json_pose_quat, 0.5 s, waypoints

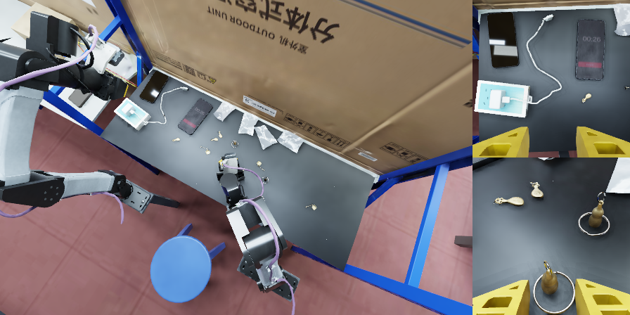R 299 17 14, 72 55 -42, 61 -79 0, 25. L 275 350 322, 49 -2 -87, -3 -100 0, 26. Camera 108 -114 847, 25 12 -96, 47 -88 1
{"right": {"position": [0.299, 0.017, 0.014], "rotation": [0.173, -0.798, -0.270, -0.511], "gripper": 0.025}, "left": {"position": [0.275, 0.350, 0.322], "rotation": [0.004, 0.967, -0.016, 0.254], "gripper": 0.026}}

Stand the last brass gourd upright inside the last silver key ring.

{"right": {"position": [0.298, 0.000, 0.073], "rotation": [0.163, -0.807, -0.259, -0.505], "gripper": 0.026}, "left": {"rotation": [0.004, 0.967, -0.017, 0.254]}}
